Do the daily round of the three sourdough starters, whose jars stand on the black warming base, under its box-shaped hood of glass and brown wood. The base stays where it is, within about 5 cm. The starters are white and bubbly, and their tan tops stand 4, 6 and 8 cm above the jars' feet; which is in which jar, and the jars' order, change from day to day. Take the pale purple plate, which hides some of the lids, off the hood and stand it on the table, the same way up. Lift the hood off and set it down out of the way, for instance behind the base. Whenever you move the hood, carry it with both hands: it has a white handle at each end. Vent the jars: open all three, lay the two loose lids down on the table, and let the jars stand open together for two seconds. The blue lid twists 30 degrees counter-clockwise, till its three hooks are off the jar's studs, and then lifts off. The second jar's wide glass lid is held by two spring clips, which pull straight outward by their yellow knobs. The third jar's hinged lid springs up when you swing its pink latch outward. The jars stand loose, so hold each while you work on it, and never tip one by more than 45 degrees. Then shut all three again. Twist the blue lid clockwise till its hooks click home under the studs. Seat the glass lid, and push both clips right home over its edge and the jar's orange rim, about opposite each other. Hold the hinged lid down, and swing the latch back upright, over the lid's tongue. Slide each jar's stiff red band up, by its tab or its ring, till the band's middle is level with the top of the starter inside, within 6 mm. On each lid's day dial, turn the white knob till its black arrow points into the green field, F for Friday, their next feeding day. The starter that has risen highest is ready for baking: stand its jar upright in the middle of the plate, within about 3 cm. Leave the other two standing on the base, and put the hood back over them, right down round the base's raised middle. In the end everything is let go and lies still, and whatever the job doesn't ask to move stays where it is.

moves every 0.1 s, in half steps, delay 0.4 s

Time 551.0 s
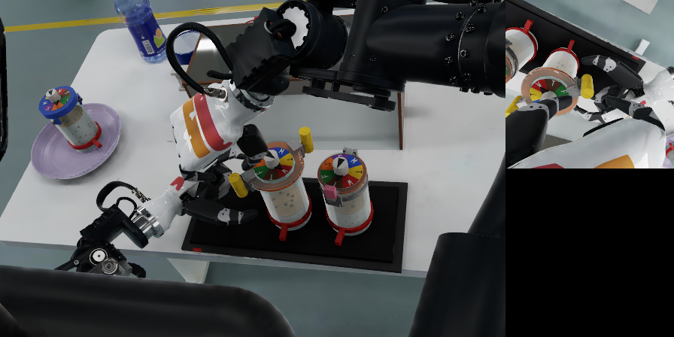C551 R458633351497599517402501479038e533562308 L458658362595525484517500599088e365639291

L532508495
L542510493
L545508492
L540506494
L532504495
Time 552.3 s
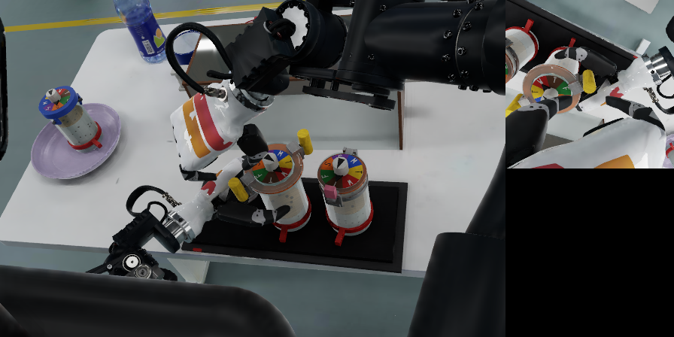C551 R458633351497599517402501479038e533561308 L470660360596524483517500599065e372641294

L496506501
L498506500
L498506500
L498506500
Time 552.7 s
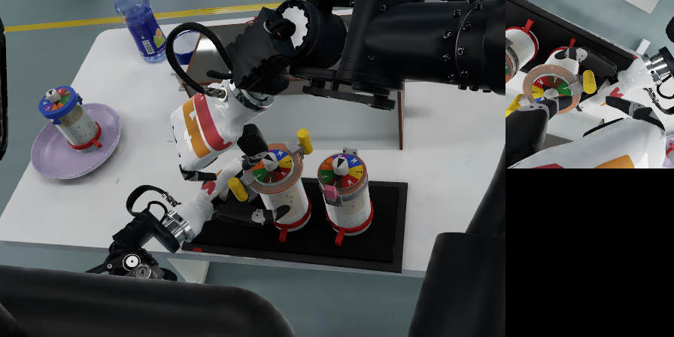C551 R458633351497599517402501479038e533561308 L470660360596524483517500598065e372641294

L498506500
L498506500
L498506500
L498506500
R497516497500494500500 L498506500
R496532493500488502500 L498506500
R499540496500492500500 L498506500
R500538502 L498506500
R501522504500500500466 L498506500
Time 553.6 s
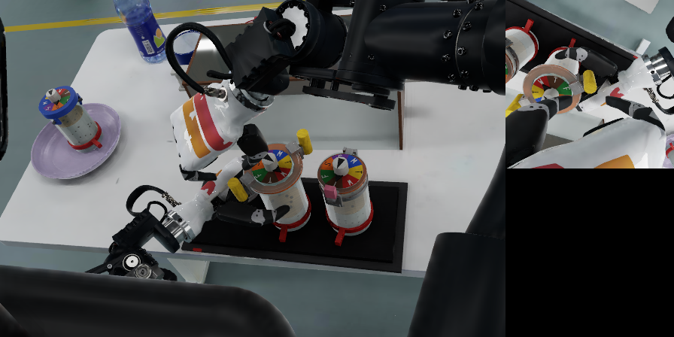C551 R458633351496598517403500477038e532562308 L470660360596524483517499598065e372641294

R502508502500500500466e492494502 L498506500
R502500502500500500493e494490499 L498506500
R502502502500500498493 L498506500
R502502502500502498493 L498506500
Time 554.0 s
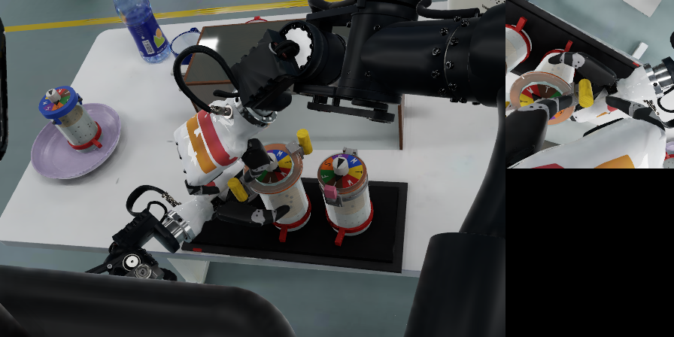C551 R457640350495598517404500474013e531565310 L470660360596524483517499598065e372641294

R492502493 L498506500
R483500485 L498506500
R475500481 L498506500
R476500483 L498506500
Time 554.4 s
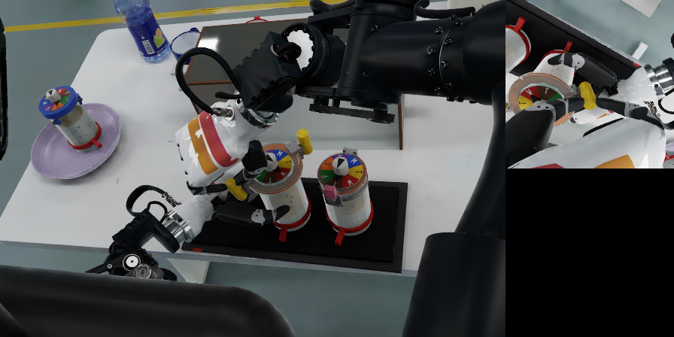C551 R457640351495598517404500474013e530564310 L470660360596524483517499598065e372641294

R483498489 L498506500
R493498495e492490500 L498506500
L498506500
L498506500
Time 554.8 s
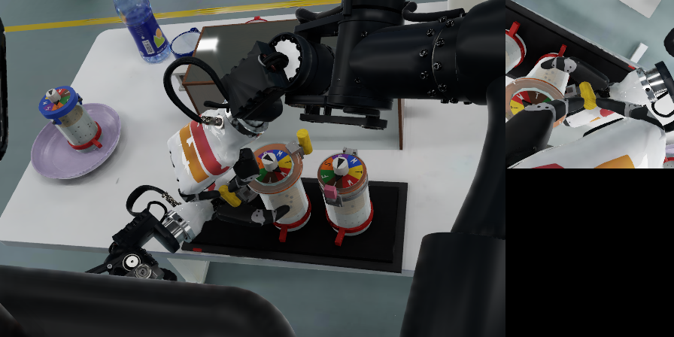C551 R454640348496599517403501475013e529563310 L470660360596524483517499598065e372641294

L498506500
L498506500
L498506500
L498506500
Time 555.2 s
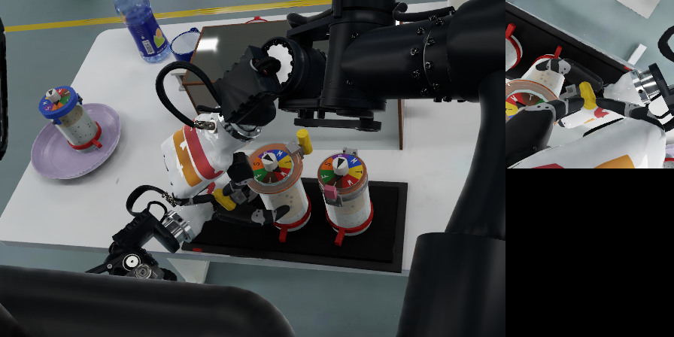C551 R453640347496599517403501474013e528562310 L470660360596524483517499598065e372641294

L498506500
L498506500
R498478498 L498506500
R495456497 L498506500
R516466488502510500493 L498506500
R538488478502522500493 L498506500
R571514460500538500493 L498506500
R592530450500548500493 L498506500
R609540446498556500493 L498506500
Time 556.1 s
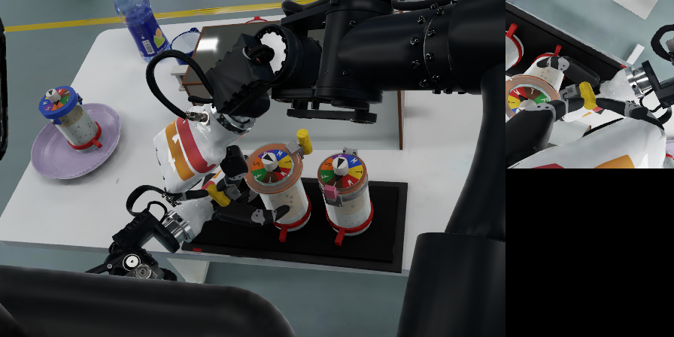C551 R453635346496598517403500477013e531559307 L470660360596524483517499598065e372641294

R614544449498560500493 L498506500
R619548465498564498493 L498506500
R620548479498564500493 L498506500
R623550494498564500493e556542435 L498506500
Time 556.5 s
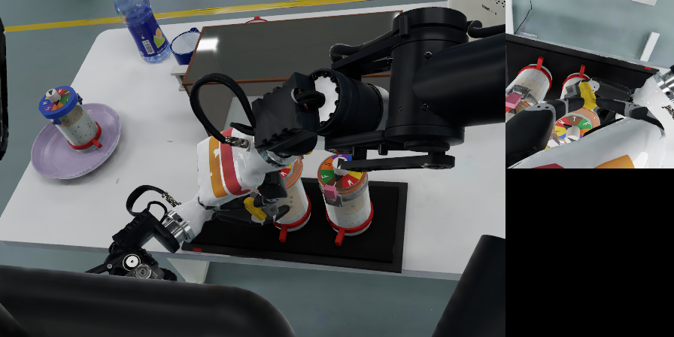C551 R470639337501598518401500511013e545557297 L470660360596524483517499598065e372641294

R624550504498564500493e545544443 L498506500
R622552509498564500493 L498506500
R620552507498562500493 L498506500
R622554507498558500493 L498506500
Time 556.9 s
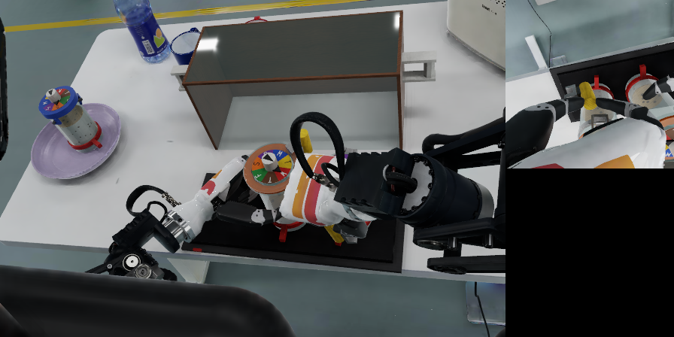C551 R495649334510598515416500554013e558562284 L470660360596524483517499598065e372641294

R622554507498556500493 L498506500
R608548506498548498493 L498506500
R591542503498540498493e511532483 L498506500
R558538502500524500493e508534488 L498506500
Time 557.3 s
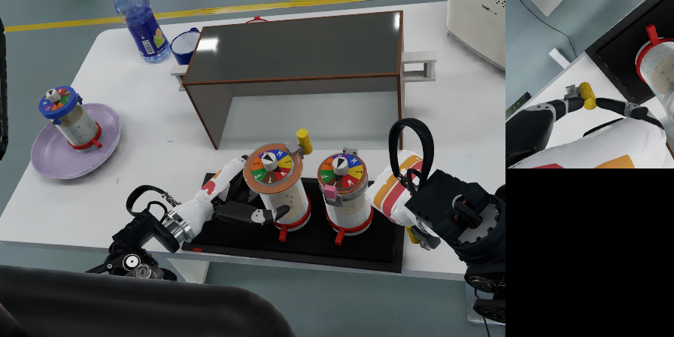C551 R520659337514598510448499585013e564568276 L470660360596524483517499598065e372641294

R534538497498514500493 L498506500
R512532498 L498506500
R502528500 L498506500
R500516500 L498506500
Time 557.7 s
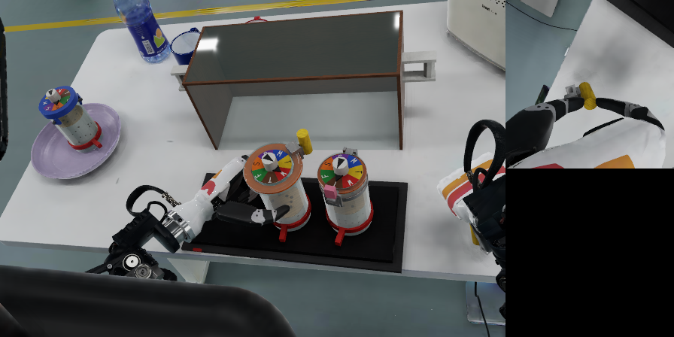C551 R538668338517598505474500597013e565574274 L470660360596524483517499598065e372641294

R501508496 L498506500
R503508493 L498506500
R503508493 L498506500
R502508491 L498506500
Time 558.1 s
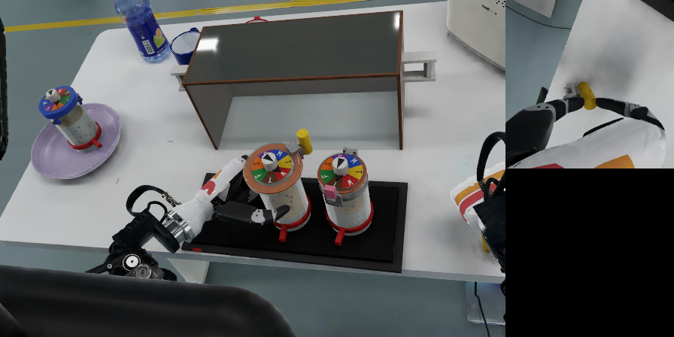C551 R539672339516598505477499597012e565577275 L470660360596524483517499598065e372641294

R502508491 L498506500
R502508491 L498506500
R504508491 L498506500
R505506493 L498506500
R503504495 L498506500
